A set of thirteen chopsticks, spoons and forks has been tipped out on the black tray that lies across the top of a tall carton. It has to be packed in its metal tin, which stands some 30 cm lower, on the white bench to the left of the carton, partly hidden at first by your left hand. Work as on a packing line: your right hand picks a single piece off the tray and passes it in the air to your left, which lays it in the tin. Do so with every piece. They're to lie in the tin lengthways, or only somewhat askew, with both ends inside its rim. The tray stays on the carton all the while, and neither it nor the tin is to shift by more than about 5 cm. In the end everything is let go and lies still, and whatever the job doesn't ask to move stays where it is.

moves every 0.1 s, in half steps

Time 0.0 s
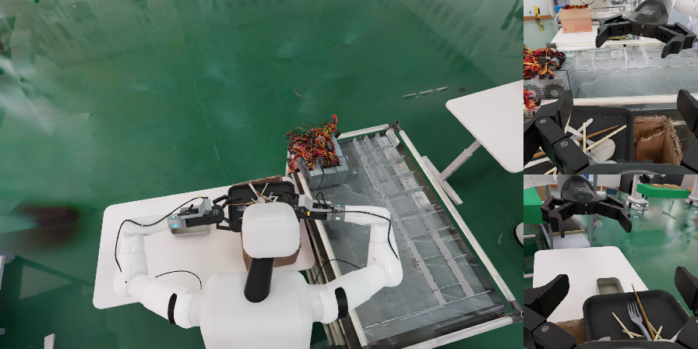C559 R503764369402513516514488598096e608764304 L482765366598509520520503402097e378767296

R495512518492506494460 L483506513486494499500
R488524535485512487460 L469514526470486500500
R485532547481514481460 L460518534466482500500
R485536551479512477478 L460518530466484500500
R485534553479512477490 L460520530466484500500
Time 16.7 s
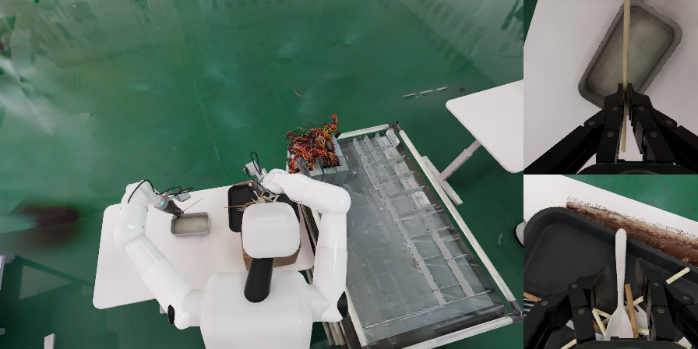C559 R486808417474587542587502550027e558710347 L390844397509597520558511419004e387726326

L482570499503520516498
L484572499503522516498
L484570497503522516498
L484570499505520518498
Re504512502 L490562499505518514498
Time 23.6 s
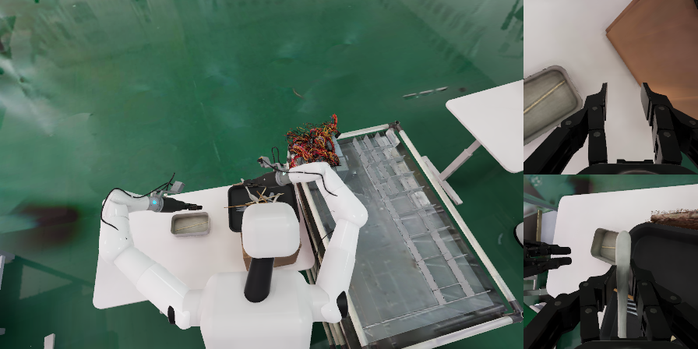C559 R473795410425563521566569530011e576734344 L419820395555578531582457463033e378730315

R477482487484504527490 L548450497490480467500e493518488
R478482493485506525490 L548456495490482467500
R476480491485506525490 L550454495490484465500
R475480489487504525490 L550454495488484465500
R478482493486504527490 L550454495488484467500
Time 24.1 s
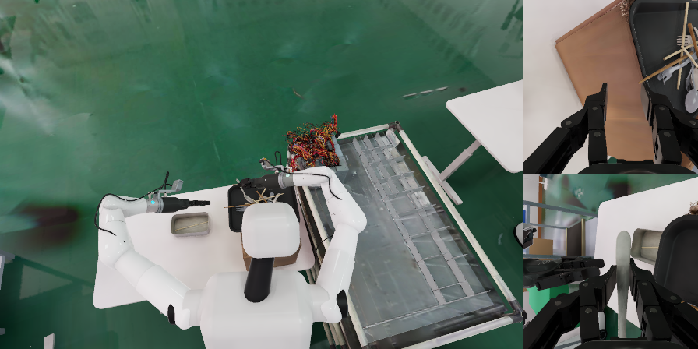C559 R467791408413547517550585518011e577743342 L432808394571562534570431482033e376734313

R477482489486502527490 L550456495488486465500
R475484489485502525490 L550458497488488465500
R480488491491502516490 L554458495486490465500
R490494495498500506490 L558456495486490465500
R498494500 L558458495486492465500
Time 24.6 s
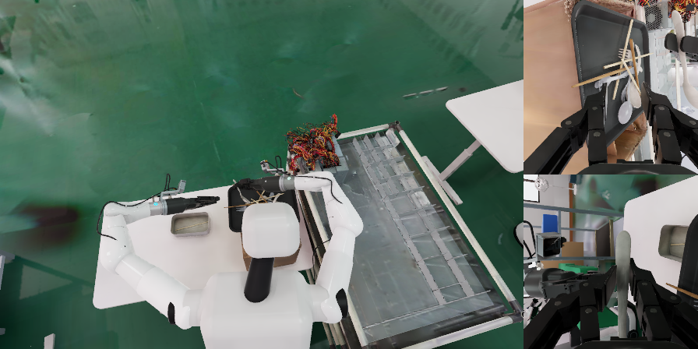C559 R464789406408536515538592511011e576750341 L446797393584542535545411498033e376740310

R498494502 L554458495486494465500
R496492498 L534474496491496477500
R496492498 L532478496493498482500
R496492500 L534474500491496479500
R498492502 L536476498491496479500
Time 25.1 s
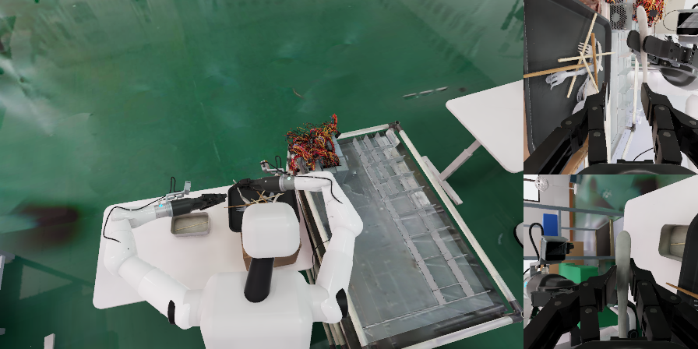C559 R464789406408536515538592511011e576750341 L457789392590526535525404508033e376745309

R498494502 L524484499495498488500
R498494502 L516488501497496490500
R498492502 L516486501497496490500
R498492502 L514490497494496492500
R498492502 L510488501496496494500
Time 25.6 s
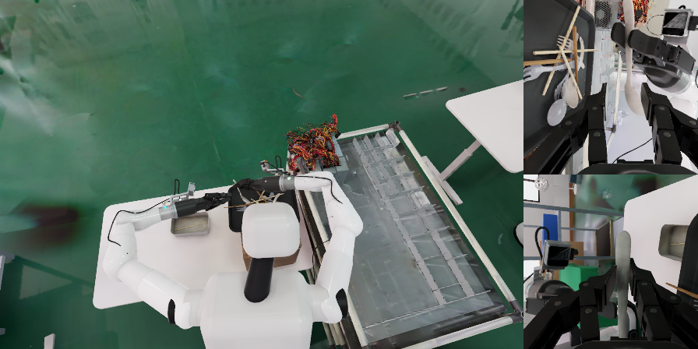C559 R464789406408536515538592511011e576750341 L462786392591520537517402512033e375747306

R498492502 L510490501496496494500
R498492502 L510492501496496494500
R498496500 L510492501498498494500
L506494502498498494500
L504496500
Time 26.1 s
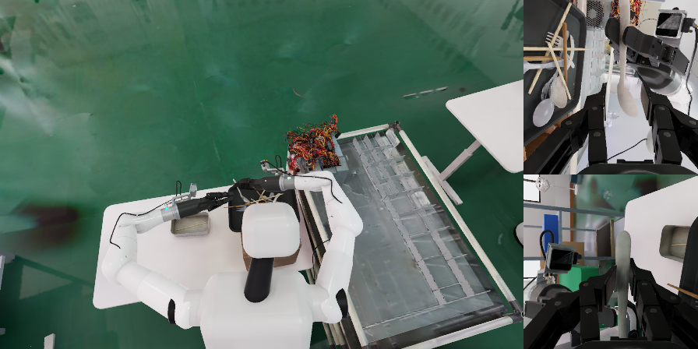C559 R464789406408536515538592511011e576750341 L464784392591516538511402515033e374748304

hold
hold
hold
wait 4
L519504511
L537508520502500500500
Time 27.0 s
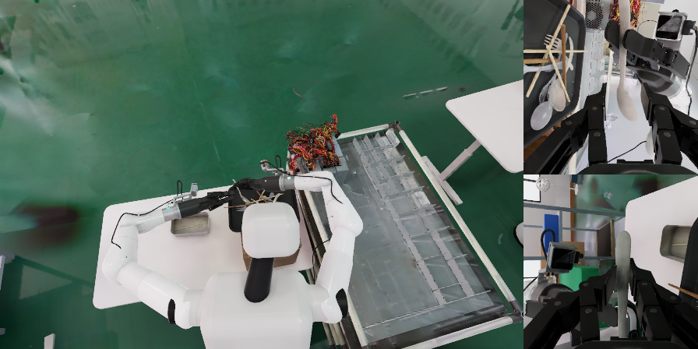C559 R464788406408536515537592511011e576750341 L466784393591516539511402514033e374749305

L545510518
L539510516
L529506512
L524506505
L514504503500502500467
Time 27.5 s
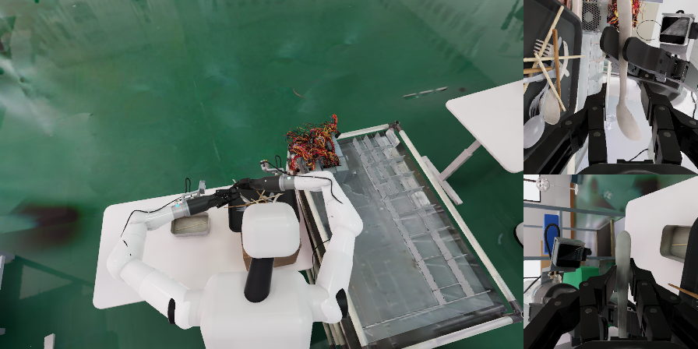C559 R464788406408536515537592511011e576750341 L474786397591515539511402514027e376750307

L506504498500502500467
L502502498500500500479
L502500498500500500495
L502500498500502500495
L502500498500502500495
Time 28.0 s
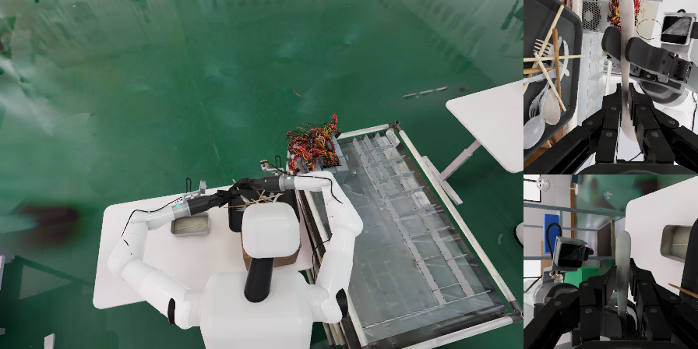C559 R463788406408536515537592511011e576750341 L474786397591515538511402514006e377751308

R502500500500500500516
R502500500500500500516
R518496497500500498513 L492506500
R534492494 L482510501
R538502496511492487500 L462518504505504510495
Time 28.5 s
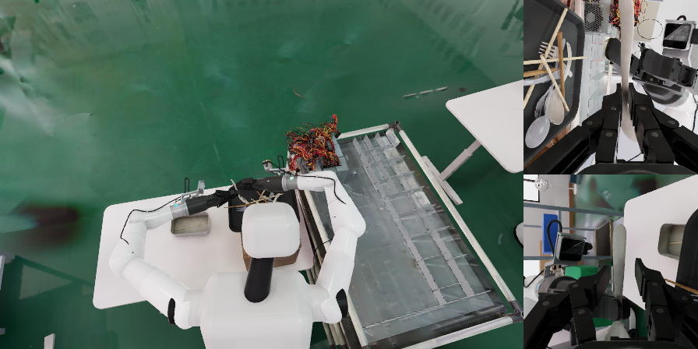C559 R468788406409538515539591513026e578748341 L471788397591516538513402513006e378751310

R532514496519484479500 L452522505511508521495
R524516495521480475500 L445522509514508529495
R521522491521480473500 L446526505516508535495
R518522493521482473500 L444528505516508537495
R520524493521482475500 L442530507516508535495
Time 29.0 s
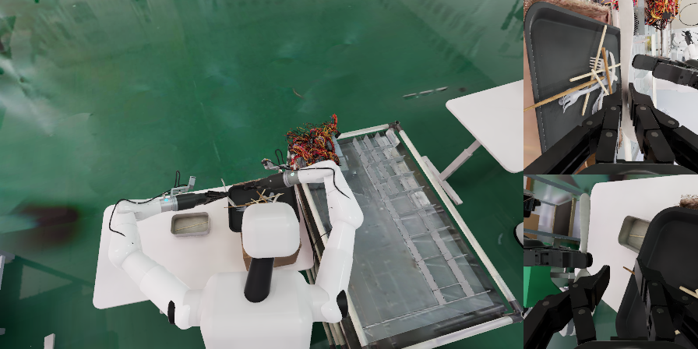C559 R475793405417555510554576537026e573738345 L456794399586536535540408497006e379743315

R520526493521480475500 L443532509518508535495
R520526495521480475500 L448532507516508535495
R518524495519480475500 L446530507516510535495
R518522495519480475500 L446532507516512535495
R516520495517482477500 L452536507514512535495
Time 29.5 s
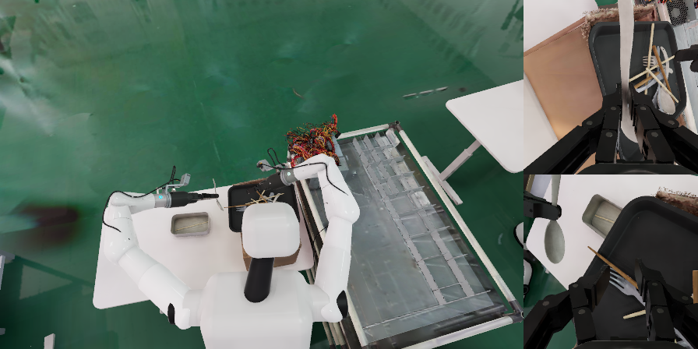C559 R480800404429570508560555559026e569731347 L442803401575557535565427479006e379735316

R516520495515482479500 L454536507514514533495
R514520495513482481500 L452536507516516533495
R512518497513484483500 L454538505514516533495
R512516497511486485500e486474503 L454538505512518533495
R512514499511486485500e486474503 L454538507512518535495
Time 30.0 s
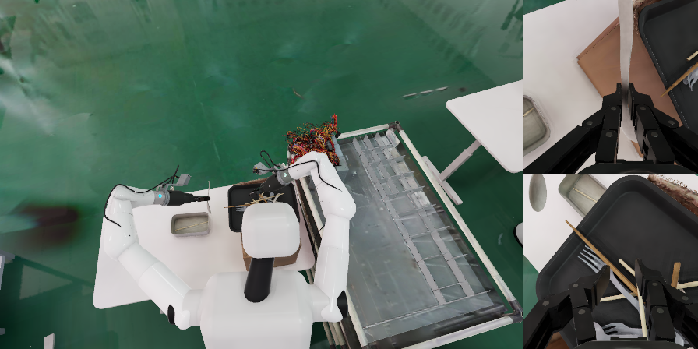C559 R484805403440579507557538573026e565726348 L430813402560573533579453460006e381730319

R510510501509488486500 L458540506510520533495
R508510498509488488500 L456540506510522533495
R510512497507490488500 L456546506508522532495
R508508498505490490500 L460544508508524531495
R506506498502492492500 L460548508508524531495
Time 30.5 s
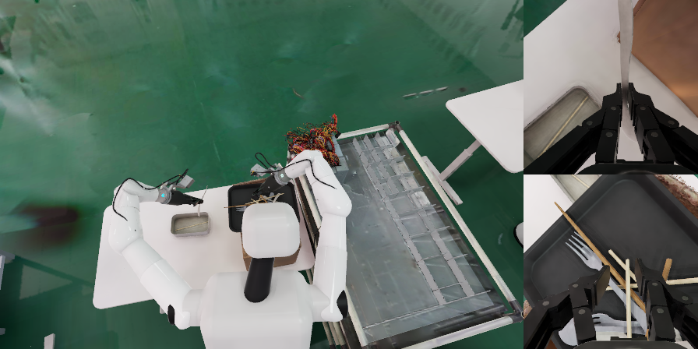C559 R486807403446584506553528580026e561723349 L419824404544585529578481440006e385728323

R504506498502494494500 L458548508508524531495
R504504498502496496500 L460552504506524530495
R504502500 L460556504504524528495
L462558504504528528495
L460560504504526528495
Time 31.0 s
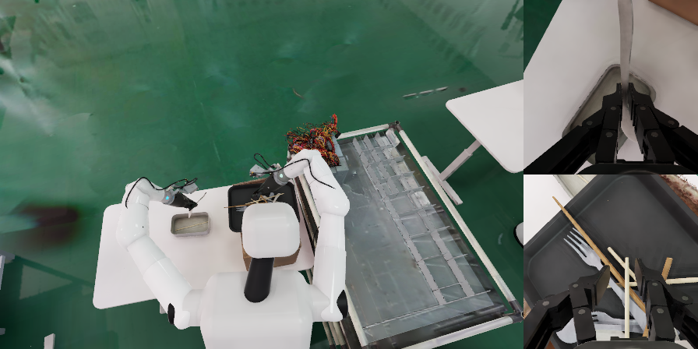C559 R486808402448585506552527581026e559722349 L408837405527593527563504423006e388730327

L462562504504526528495
Re496486500 L464564504502528528495
Re498486500 L480538503501518516495
R498496502 L482540503501516516495
L470554506503522522495
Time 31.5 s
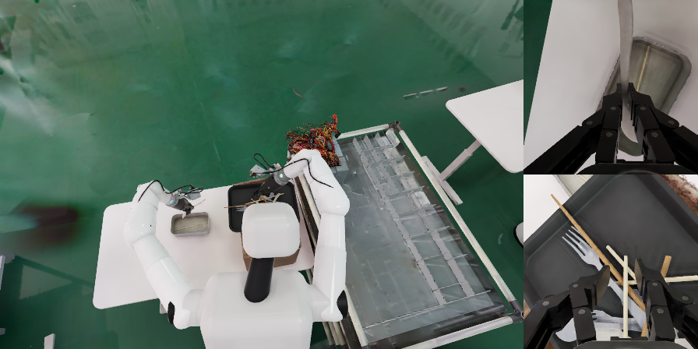C559 R487808402448585506552526581026e559721349 L401850407513596525544517412006e392734330

L482544499501518516495
L482542501503518516495
L472556506505524522495
L476548497501516516495
L484540501505514514495
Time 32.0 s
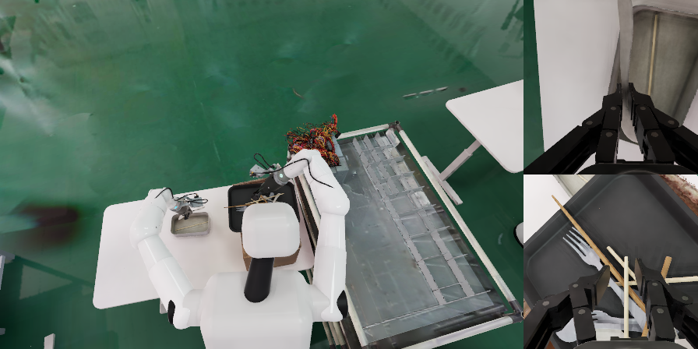C559 R486808402448585506552526581026e559720349 L396862407503596527526525407006e393739330

L482540507507518518495
L476546497505518518495
L486524501503510510495
L490520501504506508495
L486520503505506510495
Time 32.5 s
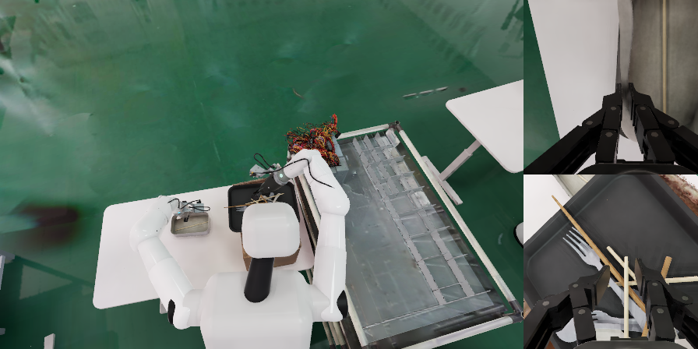C559 R486808403448585506552526581026e559720349 L392870408495595531513531406006e393742329

L488522497504510508495
L488516499504508508495
L490514501504504506495
L494514502502506506495
L492514502502506506495
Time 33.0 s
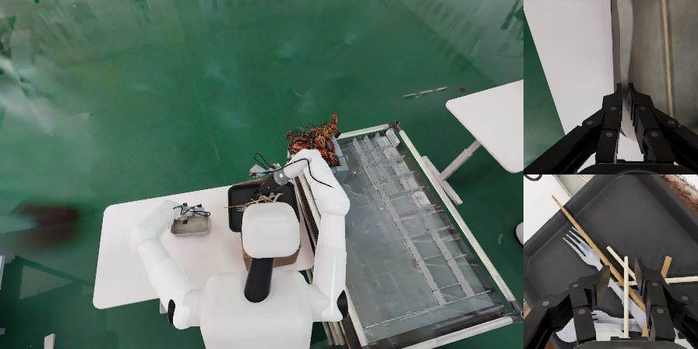C559 R486808403448585506552526581026e559720349 L390874408491594534505535406006e392744329

L494514502504506506495e498514494
Re496490500 L496510500
Re496490500 L496504498
hold
hold
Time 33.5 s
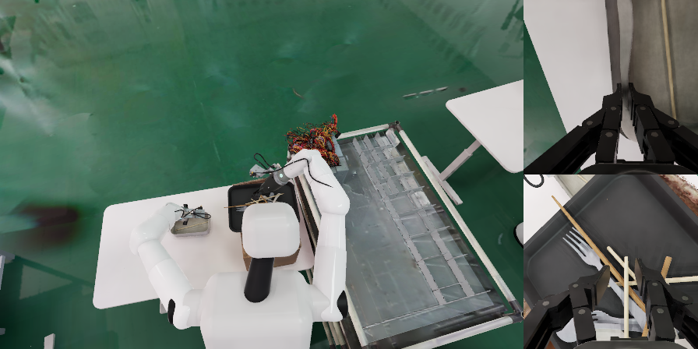C559 R486808403448585506552526581026e559720349 L389876408490593535502536407006e392746328

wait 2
R500520500 L500520502
R498538502502500500500 L500540502
R498548498 L504552496
R498544500498500500500 L506548498
R494536502 L504542500
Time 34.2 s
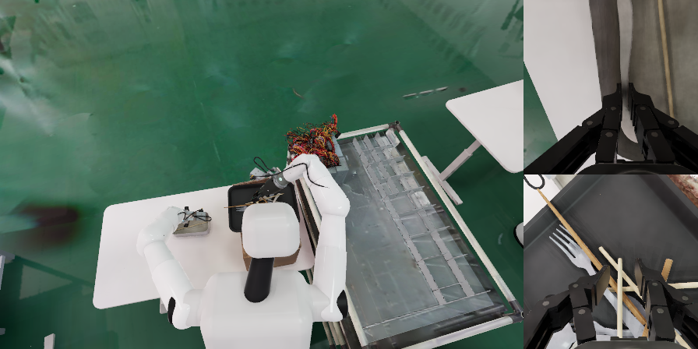C559 R486816403448585507552526581026e560724349 L389885408489593536502536407006e396753328

R486528497 L504538500
R484520497 L504532500
R490516499 L506528500
R496512500 L506522500
R498510500 L506516500
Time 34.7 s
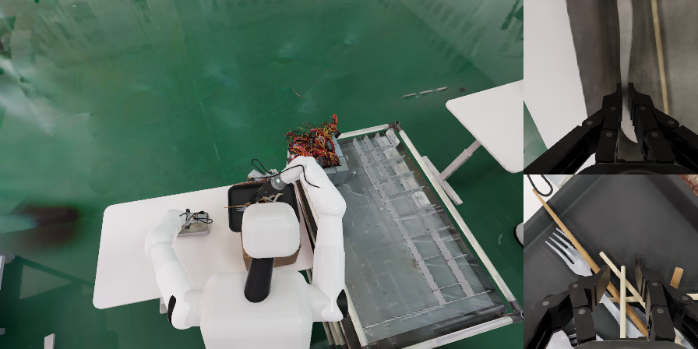C559 R483819403447585506552526581026e558726349 L389892408489593535502536407006e400759328

R500508500500500498474 L504508500500500500515
R500506498500500498474 L502504500500500500515
R500504498500500500485 L502502500500500500512
hold
hold
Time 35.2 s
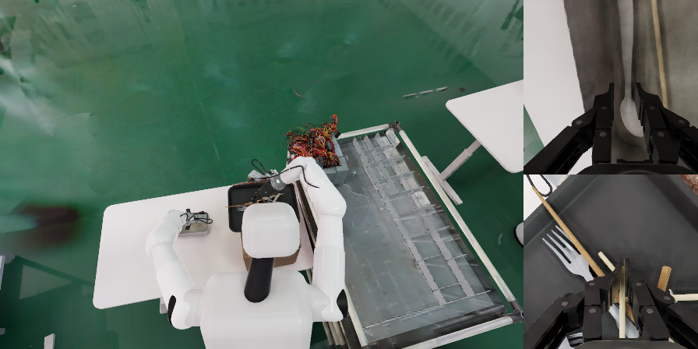C559 R483820403448585506552526581003e558726349 L389893408489593536503536407020e400760329

hold
hold
R502492498 L502476498
R504484498 L502452498
R506474500 L498430502496494496500
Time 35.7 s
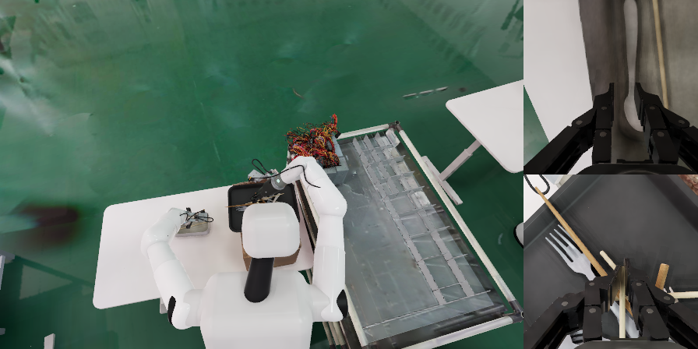C559 R484818403448585506552526581003e559726349 L390887408490593535504535407020e397755329

R508472500 L500428498491484487500
R506476500 L506440500493482488500
R508472498 L510442499493480486500
R508464498 L515436491491478483500
R508466500 L512440499495480486500
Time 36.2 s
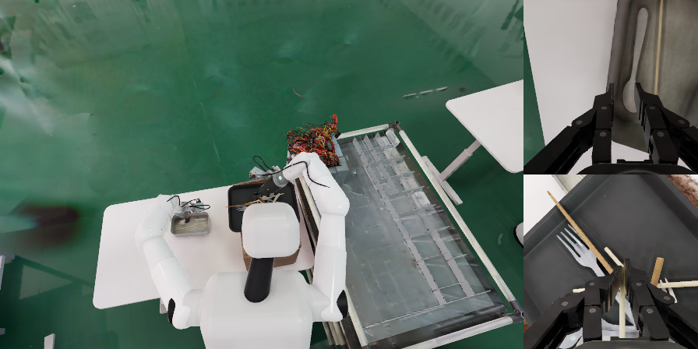C559 R486811403448585506552526581003e560722349 L393870407497596527524527407020e396744331

R502470502498506502498 L516442497495480486510
R498470502496510504498 L519436491493476484510
R496472502498510504498 L518438499495480484507
R494476504496512506498 L520442495495480484500
R490478507496516508498 L529438492495476484500
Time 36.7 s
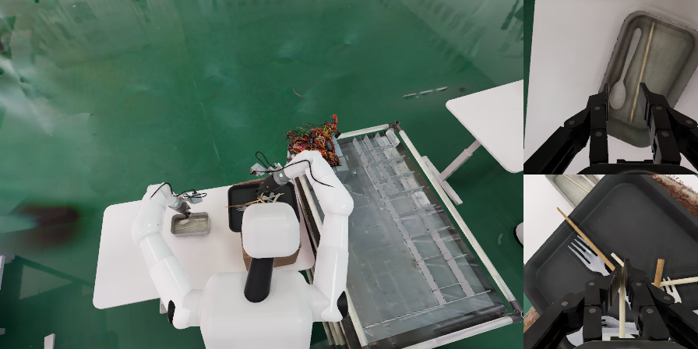C559 R485805403445583508559531575003e562719348 L398856405506597522545517412029e395737332

R489480509496516506498 L528440498497480486500
R487482509496514506498 L524442493497480486500
R485482511494516506498 L529440490495476482500
R488484507494514506498 L526446495497482484500
R484484507496514506498 L528448494497480484500
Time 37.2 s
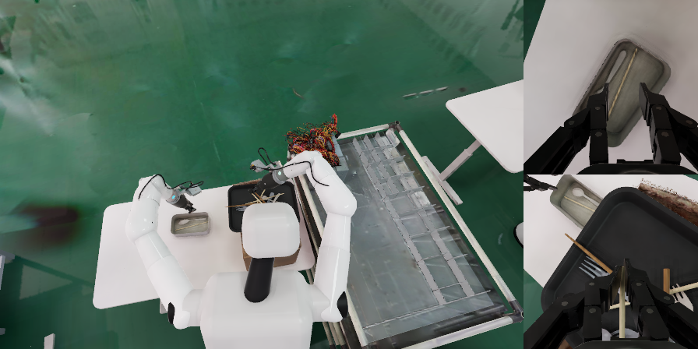C559 R481801405442581512567538564003e564718347 L405842404515597520563507422029e394729331

R481484509494516508498 L535442490495476482500
R487486509496512506498 L528448494497482484500
R485488511496514506498 L532452492495482484500
R479486511494518508498 L537446488493476480500
R486488507496514506498 L534454494497482484500
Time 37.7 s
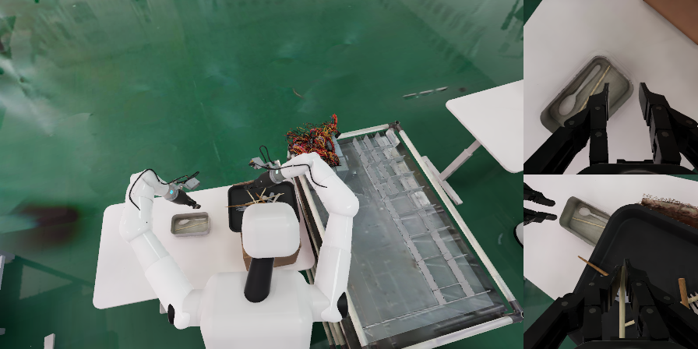C559 R476798407439578515572546552003e566717347 L414829402526594520577492436029e392724330

R485488509496514506498 L532456492495484484500
R481488511494518506498 L541450488493480480500
R485490509496512504498 L536458494495482484500
R485490509496512504498 L537460490493484482500
R479490513494520508498 L543452486491480477500
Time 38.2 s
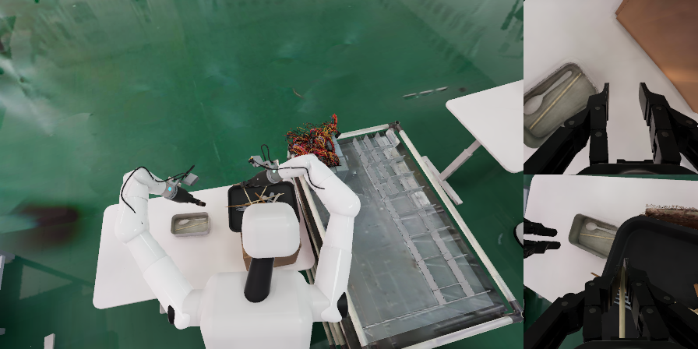C559 R471796409438576520576553538003e567716346 L423818399538590519584475451029e390721328

R482490507496512506498 L536460494495484484500
R487492509496512504498 L536462492493486484500
R481488513494518506498 L545456488489480477500
R482492507498512504498 L538464492493486482500
R484492507496512504498 L537464490493488482500
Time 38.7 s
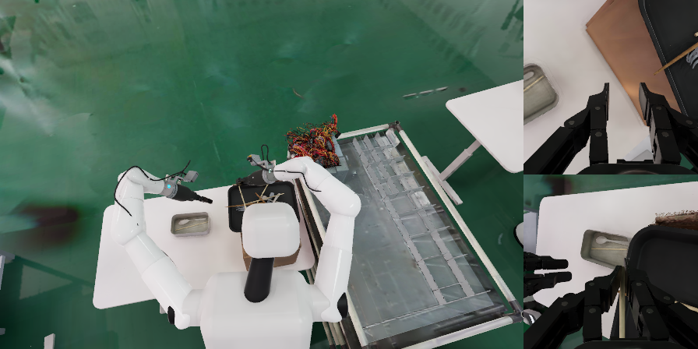C559 R467794411437573524577559525003e567715346 L433809397549585519585458467029e389720326

R481492511494516506498 L547458487487482477500
R483492509498510504498 L537466490491488483500
R494498502 L537466490491488483500
L547458487485482477500
L539466490491490481500
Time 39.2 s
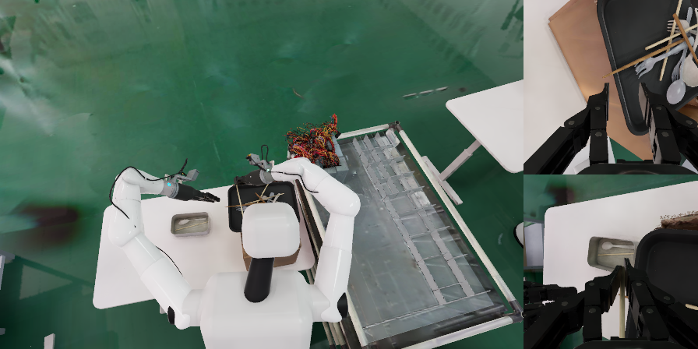C559 R464793412436572526577561519003e566714346 L444799394561577518579441484029e387720325

L539468490489490483500
L549462487483484477500
L541468488489490481500
Re502510502 L533474488489492485500e492492492
Re502510502 L539472488487490483500e493490490
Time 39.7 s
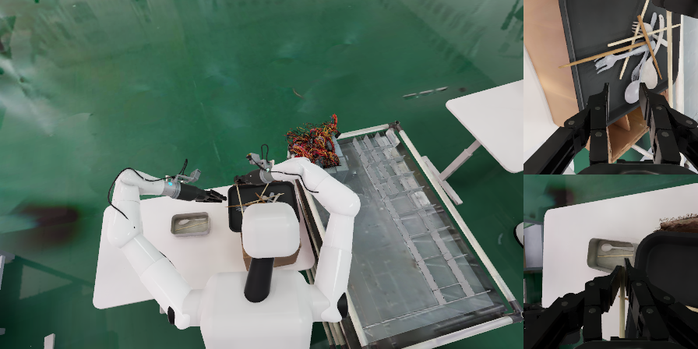C559 R465792413437572527577561519003e566714346 L454792391571569516570428500029e386720324

R500504496 L538470492491490485500
R502504496 L524478493493492490500
R500502498 L518482497494494492500
L518484497496494492500
L518486495496494494500
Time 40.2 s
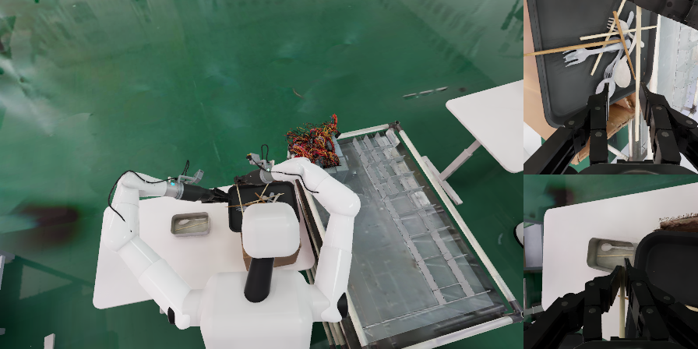C559 R465792413437572527577561519003e566715346 L461787389575563517563423509029e384720321

L512488497496496494500
L512488499498498494500
L510490499498496496500
L512490497498496496500
L510490499498496496500
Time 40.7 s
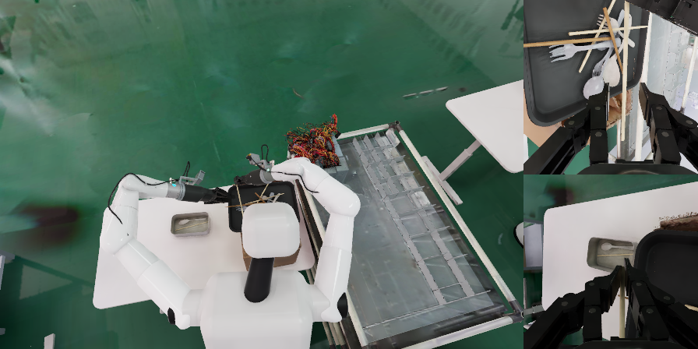C559 R465792413437572527577561519003e566715346 L464785388577561518559421513029e382720319

L504494500
L500496500
hold
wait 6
L518514501
L534528502
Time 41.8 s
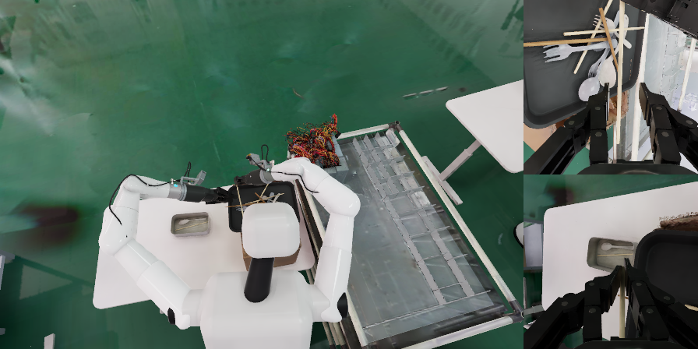C559 R465792413437572527577561519003e566715346 L467786388578560518558420514029e381720319

L536532502
L530530506502500500500
L524524503
L516518501
L506508502500500500471
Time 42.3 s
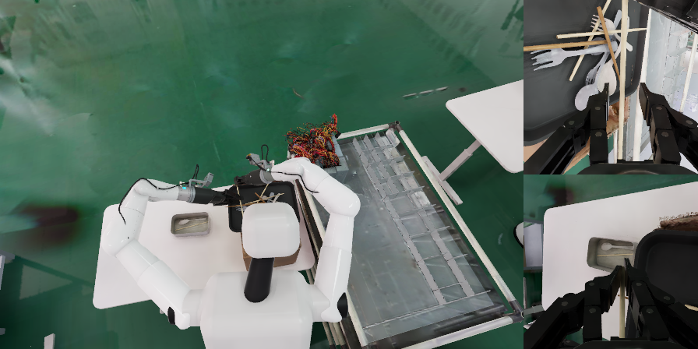C559 R465792413437572527577561519003e566715346 L473791389578560519558420513024e382723319

L502506500498502500471
L502502500500502500483
hold
hold
hold
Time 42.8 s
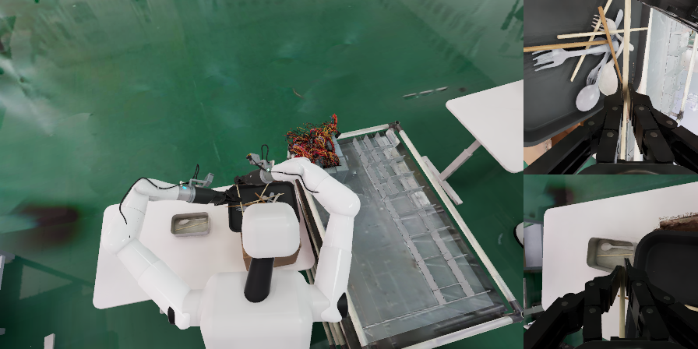C559 R465792413437573527577561519003e566715346 L473792390578560518558420513004e382723320

R500500498500500500516
R500500498500500500516
R514490495500500498513 L490502499
R530478494502498498500 L478506501
R542492494511492487500 L458508504502504506497
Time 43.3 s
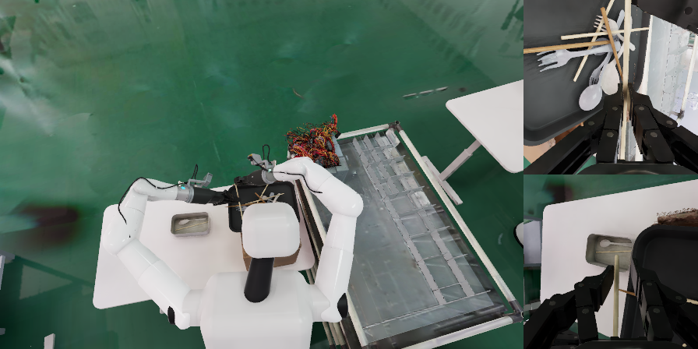C559 R468791411438574526578558522018e568713345 L470792390578560518559420512004e382723320

R546510497515486475500 L444510505507508512497
R538518496516484473500 L436510505511512519497
R530518500515486477500 L428512504513514521497
R524516499511488483500 L444510505509512517497
R524514501511488483500 L444514503511510519497
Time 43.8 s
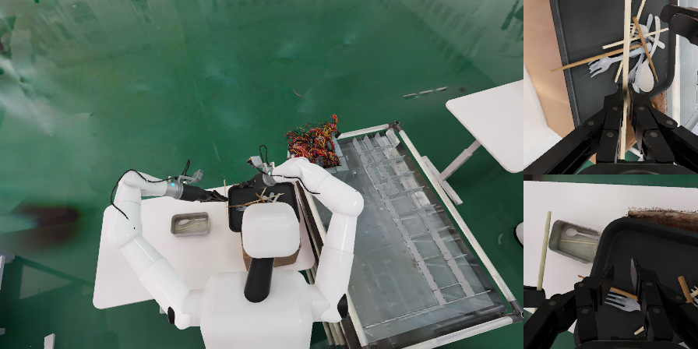C559 R476795409449581528584539538018e567708344 L455794391570569517571429497004e386720324

R526516501511488481500 L436514503515512521497
R520514499509490482500 L442510505511508517497
R520514499509492484500 L440516505511510519497
R524516499511490483500e494496502 L434520504515514525497
R518512503509492486500e496502502 L446514503509508519497
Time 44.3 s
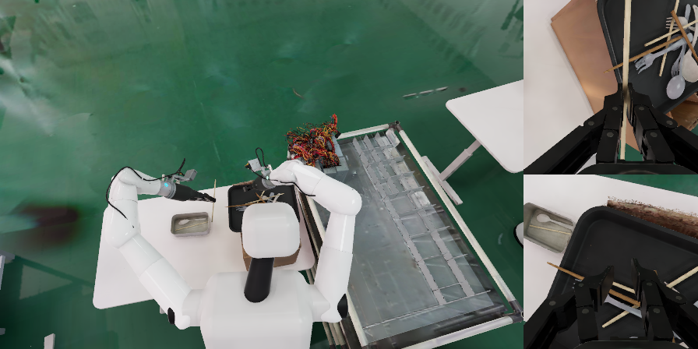C559 R481799409459586531585523548018e565706344 L440798393559578519581444480004e386716323

R516512501509490486500 L446516505509510519497
R520516499509490482500 L434526504513516523497
R516512501507492486500 L450520503509512519497
R514508501507492488500 L450524505507510518497
R520512501509492486500 L440532507511516523497
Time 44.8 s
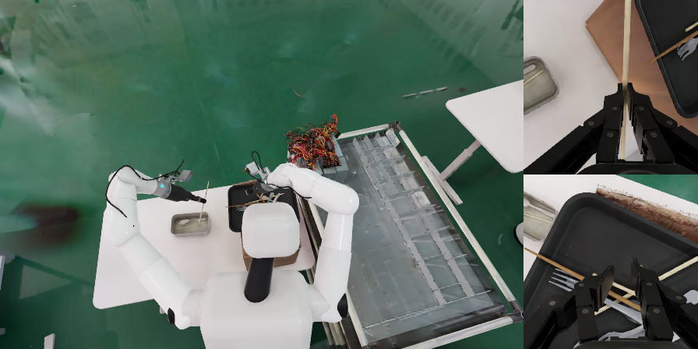C559 R485803408466588533583511555018e562705344 L427804394547586520585461465004e387715323

R516508501507494488500 L450526503507512518497
R512506503507492490500 L452530503507512518497e506488502
R516508505509492488500e496504502 L444538505509518523497e508492504
R514508503507494490500 L456530504505514516497
R510508501505494490500 L460536504503514516497
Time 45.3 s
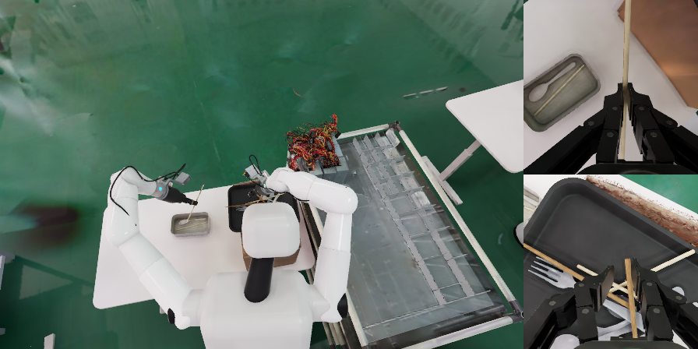C559 R488805408472589536580500560018e561704344 L415812395536591520584478451004e388714324

R512508501505494490500 L452550501503520520497
R510506501504496492500 L458544500503516518497
R510504503504496492500 L462546502503514516497
R512504505504494492500 L458554502503520518497
R510504503504496492500e500510504 L458552498501516516497
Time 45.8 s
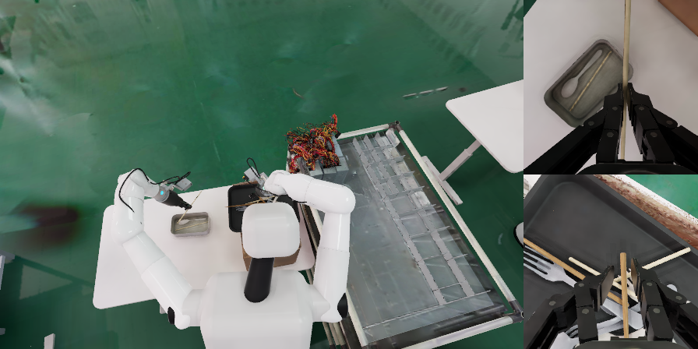C559 R490807408477590538577493564018e560704345 L405824396524595518577493436004e389718326

R510504503504498494500e500512504 L468552502501516516497
R506506500504496494500 L466560502503522518497
R508504502502496494500 L472558498501520516497
R508504502 L472560498501518514497
R508502502502500498500 L474566501501522516497
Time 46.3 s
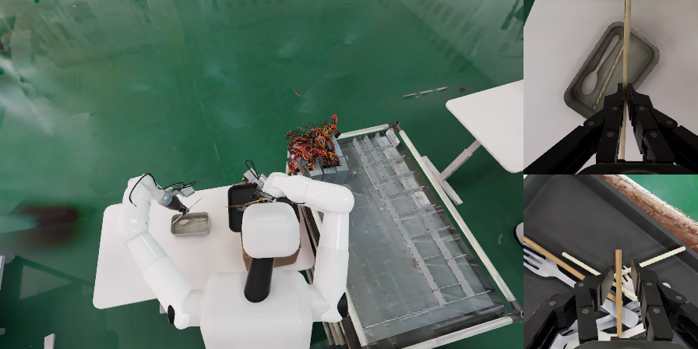C559 R491808407479590539575489566018e559705345 L399838397514597517564504423004e390723328

R508502502502500496500 L474566497499520516497
R506500504 L480564499501520514497
R502498506e504510502 L480568501501520516497
R504496506e506512502 L480568497501520516497
R502500504 L484568499503522516497
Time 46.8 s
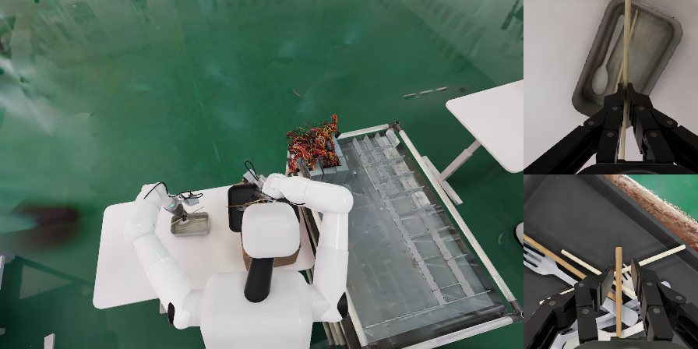C559 R492808407480590539574488566018e559706346 L394855397505598517547513413004e392731330

R506498506 L484566499503520514497
R504498504 L484560497503518514497
R504498504 L488538499503512510497
R504498504 L492530500504510508497
R504498504 L488530499504508508497
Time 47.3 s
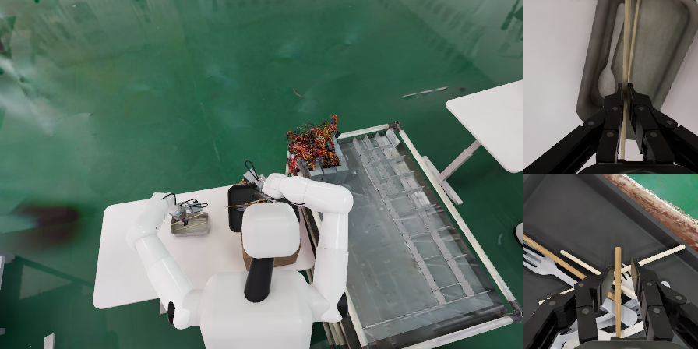C559 R492808407480590539574488566018e559707346 L393867398498598521534520408004e393736330

R504498504 L488532495502508508497
R504498504e508512502 L488526497502508506497
R502498504e508512502 L492520500502506506497
L492518498502504504497
L494516500502506504497
